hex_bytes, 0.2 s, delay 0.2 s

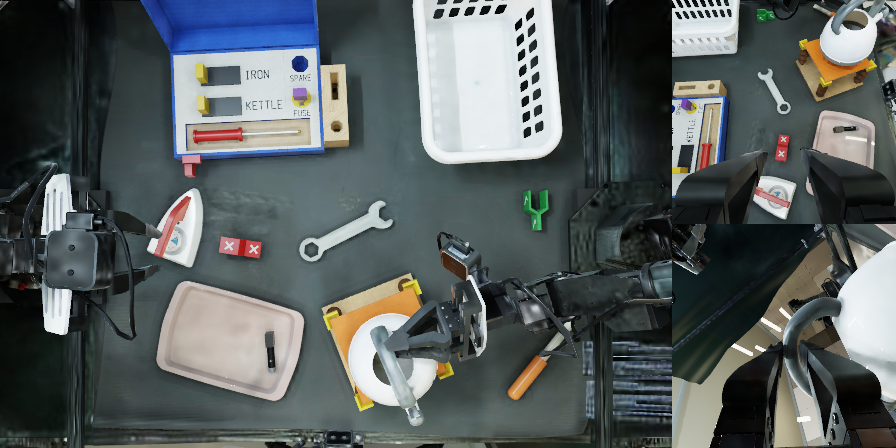R 65 630 -121, -96 2 -27, 17 82 -55, 14. L -210 575 -7, 64 77 0, 0 0 -100, 28. Camera 857, -1 100 4, 100 1 0

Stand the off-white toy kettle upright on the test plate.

8888497A894491A708FFF8008008008008008008F2
